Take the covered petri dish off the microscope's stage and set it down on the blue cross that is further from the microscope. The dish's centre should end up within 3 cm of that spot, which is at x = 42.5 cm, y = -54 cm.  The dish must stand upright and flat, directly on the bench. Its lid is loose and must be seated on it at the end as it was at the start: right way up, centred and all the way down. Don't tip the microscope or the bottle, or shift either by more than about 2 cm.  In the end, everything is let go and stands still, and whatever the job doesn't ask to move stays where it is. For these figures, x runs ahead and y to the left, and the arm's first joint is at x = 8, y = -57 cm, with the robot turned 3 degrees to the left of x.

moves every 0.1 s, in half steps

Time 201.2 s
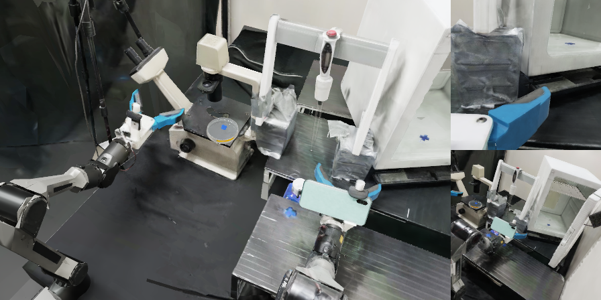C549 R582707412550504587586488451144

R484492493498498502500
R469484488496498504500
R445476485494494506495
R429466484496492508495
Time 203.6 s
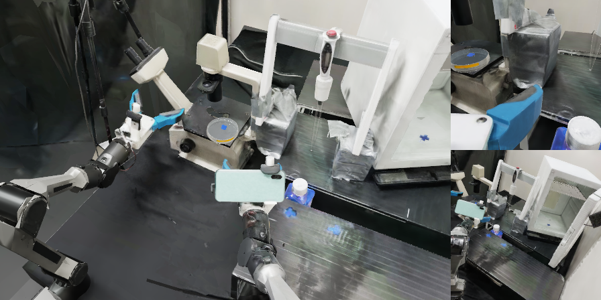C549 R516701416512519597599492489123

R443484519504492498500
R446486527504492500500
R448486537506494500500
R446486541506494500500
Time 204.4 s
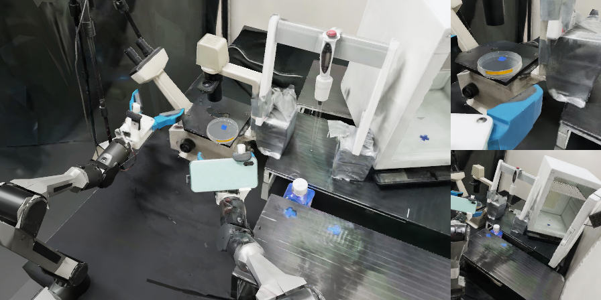C549 R498702425503519598600491498123

R487484527
R489484523
R493482516
R495482516
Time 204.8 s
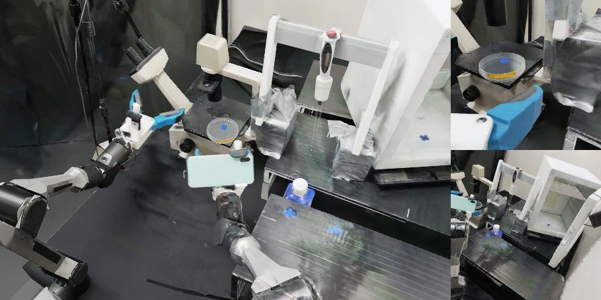C549 R497702428503520598600492498123

R497482518
R495484520
R497486518
R499484514
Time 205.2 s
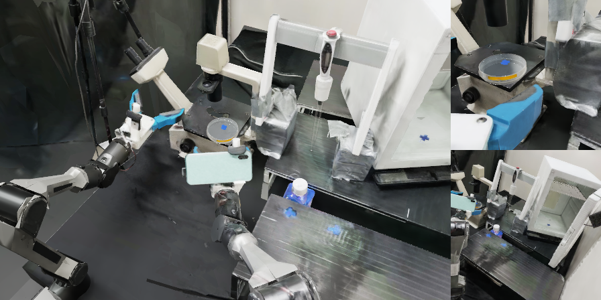C549 R496703431503520598600492498123

R500482508
R500482506
R502482506
R502482506
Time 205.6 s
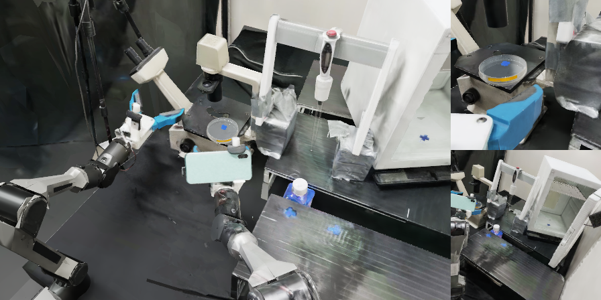C549 R496702431503519598600492498123

R502484504
R500490502
R500496500
hold
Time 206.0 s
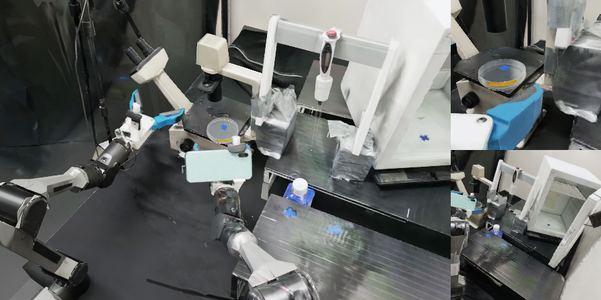C549 R496701432504517598600492497123

hold
hold
R499502512500498500495
R501506526500498500495
R499512552498498500492
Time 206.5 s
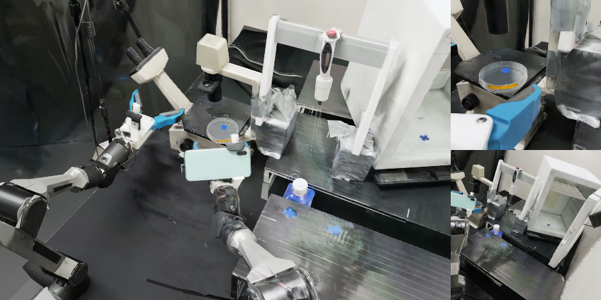C549 R495700434503516599600491498118

R504520568498500502493
R503520552
R502522546
R500518542
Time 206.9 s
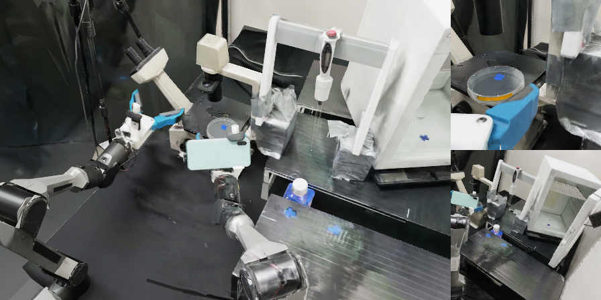C549 R496702443504516599600491498113

R500516538
R502514530
R503514526
R501512520
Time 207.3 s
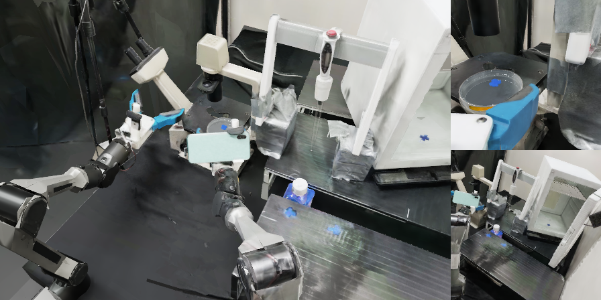C549 R496704449504516599600491498113

R501512516
R502510508496500502495
R502510504496500502495
R502510500496500500492
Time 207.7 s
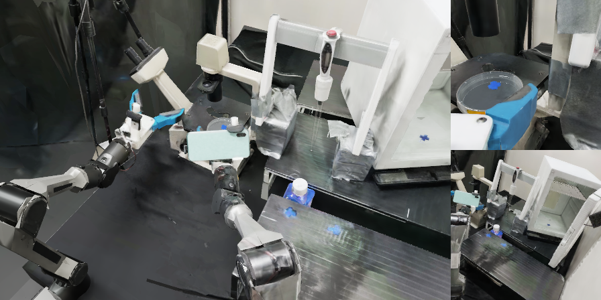C549 R495704451503516599600491498107

R504510500496500502492
R502510500496500502492
R502510500496500502492
R504508500496500502492
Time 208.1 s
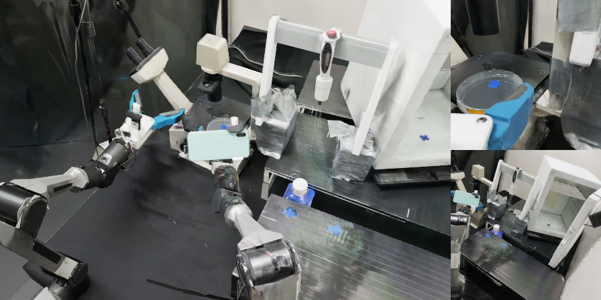C549 R495704451503517598600491498097

R504506500498500502492
R502504500500500500492
R500500500500500500492
R500500500500500500492
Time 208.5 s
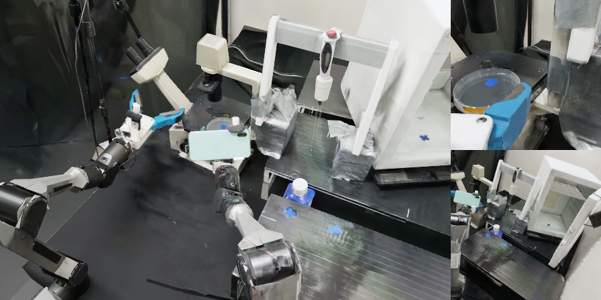C549 R496705451503518598600492498089

R500500500500500500495
R500500500500500500495
R500492498500500500506
R500484496
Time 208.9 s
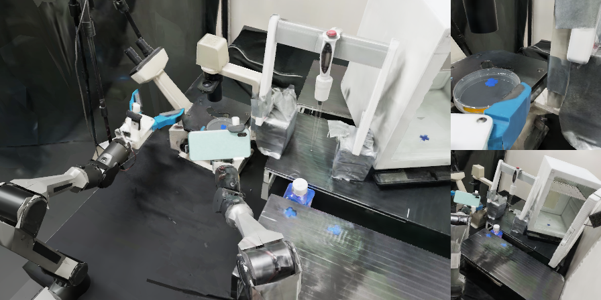C549 R496705451503518598600492498089

R498480492
R499476488
R499476490
R496478492
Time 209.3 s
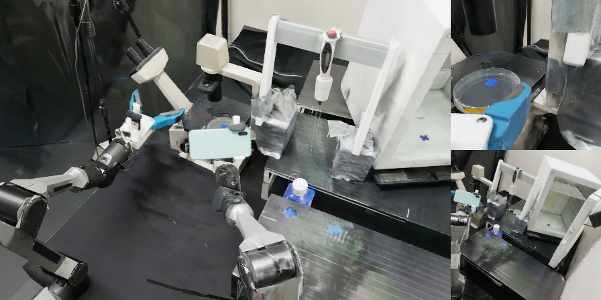C549 R496704450504519598600492498089

R496482494
R496484494
R496486494
R496484496
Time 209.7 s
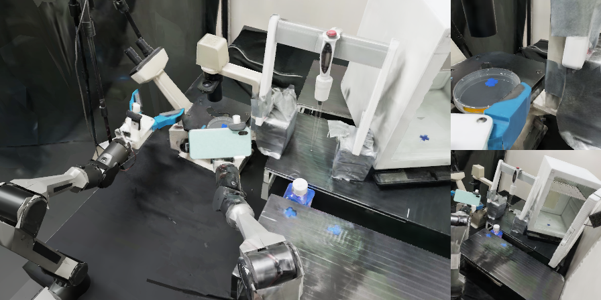C549 R497703450504519598600492498089

R498488496
R500494498
R498498498
hold
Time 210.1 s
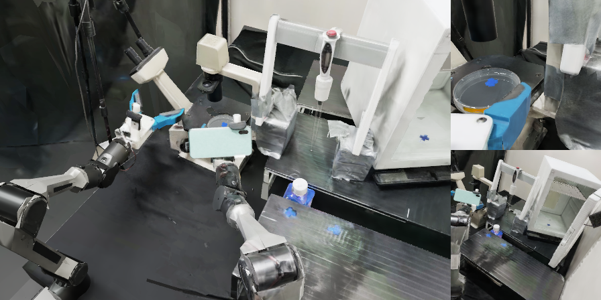C549 R497702450504518598600492498089

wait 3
R499500484
R502498470500498500500
R507496446
R512490431500498500500
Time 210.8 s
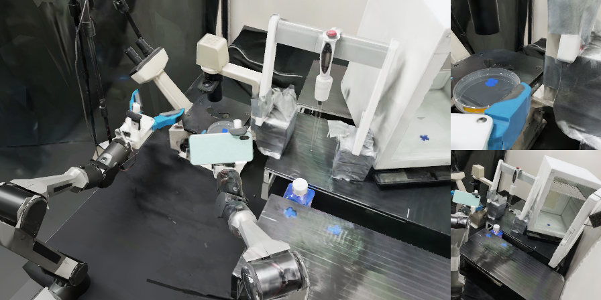C549 R497703443503520598600492499089

R511486439
R521480439
R531482436
R538484428
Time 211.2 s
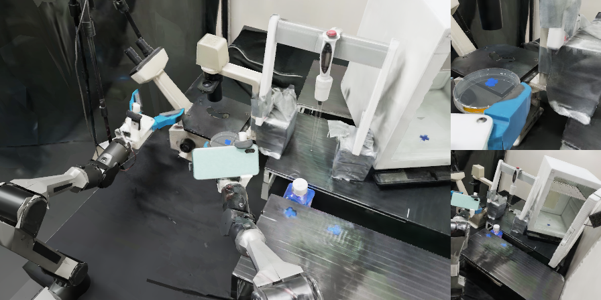C549 R499701431501521598600492500089

R529486451
R540488456502504500500
R551488453
R561492441498506500500
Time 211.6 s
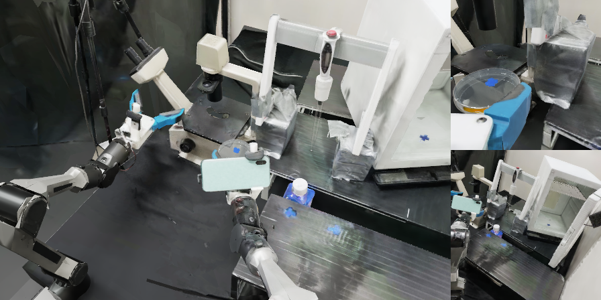C549 R506698422503520598600492499089

R542496460
R544500462498506500500
R556502457498508500500
R571502448498510500500
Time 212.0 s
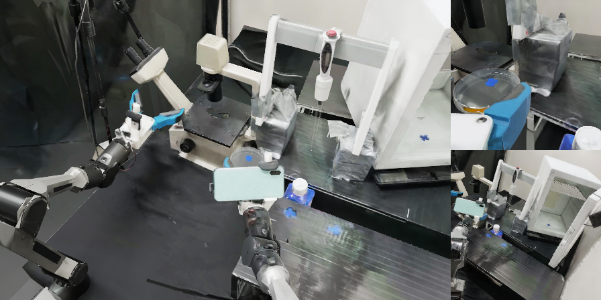C549 R514698414506520598600492495089

R550500465498506500500
R550500467498508500500
R558502461498510500500
R571504452498514500500
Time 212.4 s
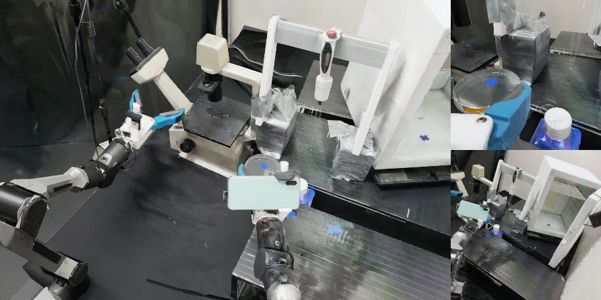C549 R524697407511521597599492490089

R552504467498510500500
R550504467498510500500
R558504459498512500500
R569504450498516500500
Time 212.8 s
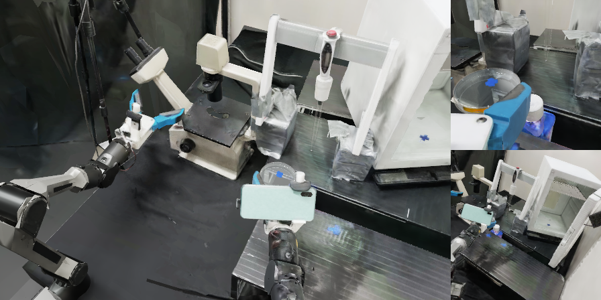C549 R531697401516521596599492485089

R550504465500512500500
R550506463500514500500
R556508455500516500500
R567508445498520502500
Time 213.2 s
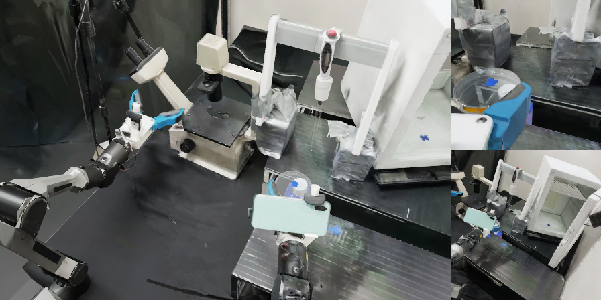C549 R542697392526521594597491476089

R550506463498514502500
R548510460498514502500
R554516455498518500500
R565520443498522500500
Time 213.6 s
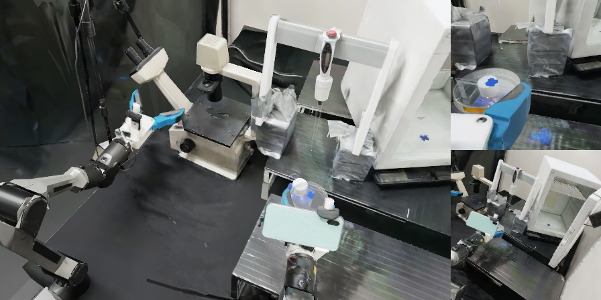C549 R550698385535521591594491466089

R548516460500516500500
R548522462500518502500
R554530461500520502500
R552526463500518500500
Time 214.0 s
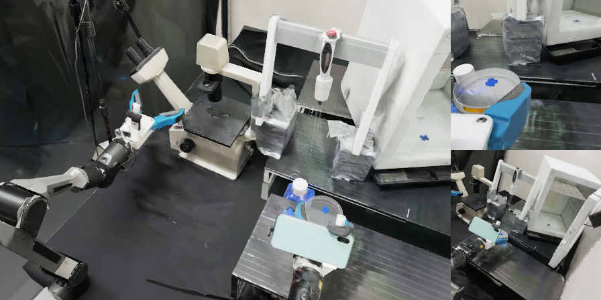C549 R558703377544523587590491457089

R544528472502516500500
R537528478504514498500
R529526485504510498500
R522524491504506498500
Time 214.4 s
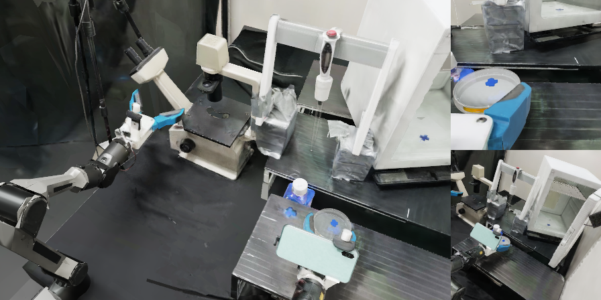C549 R563709373550523583586491450089

R516516499504504498500
R510512503
R506510504
R506508502
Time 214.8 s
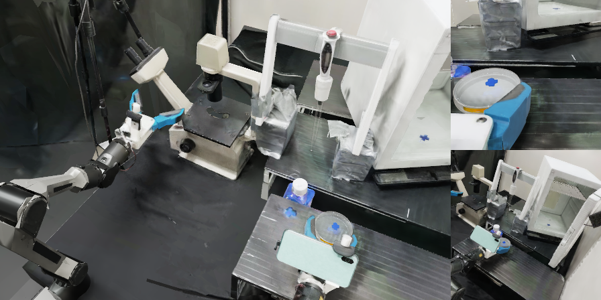C549 R564711373551522583586491450089

R506504502502502500531
R506504502502502500531
R506504502500502500518
R506504504
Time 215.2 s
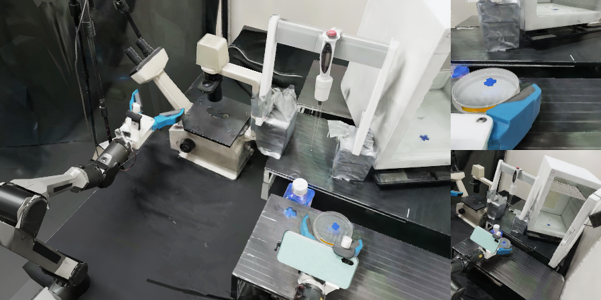C549 R565711372552521583585491449119

R504504504
R504502504
hold
R500492500
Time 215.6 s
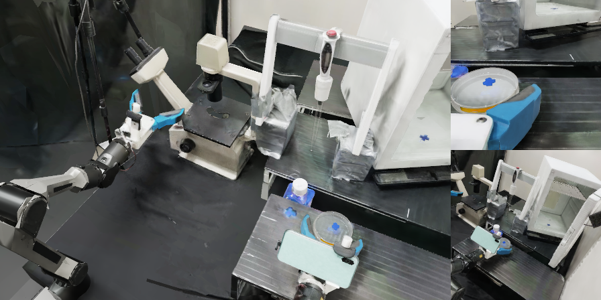C549 R565712373552521583585491448119

R498486496
R493470488
R489458479502500500500
R485448475
